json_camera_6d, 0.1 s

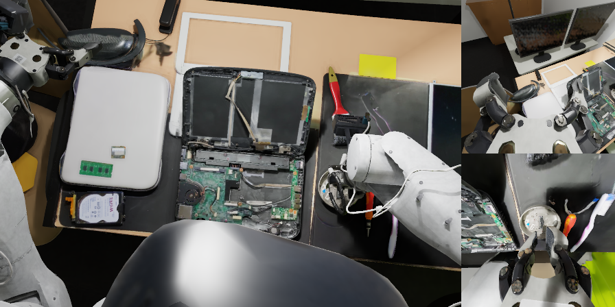R 239 65 977, -1 21 98, 100 8 0, 16. L -259 -207 735, 48 -77 43, 87 49 -10, 120. Camera 1024, 0 -21 -98
{"right": {"position": [0.239, 0.065, 0.977], "rotation": [0.082, -0.974, 0.210, 0.997, 0.083, -0.003], "gripper": 0.016}, "left": {"position": [-0.259, -0.207, 0.735], "rotation": [0.132, -0.419, -0.898, 0.867, 0.488, -0.100], "gripper": 0.120}}

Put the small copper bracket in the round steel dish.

{"right": {"position": [0.248, 0.056, 0.973], "rotation": [-0.074, -0.974, 0.214, 0.997, -0.065, 0.048], "gripper": 0.011}, "left": {"position": [-0.259, -0.207, 0.735], "rotation": [0.132, -0.419, -0.898, 0.867, 0.488, -0.100], "gripper": 0.120}}
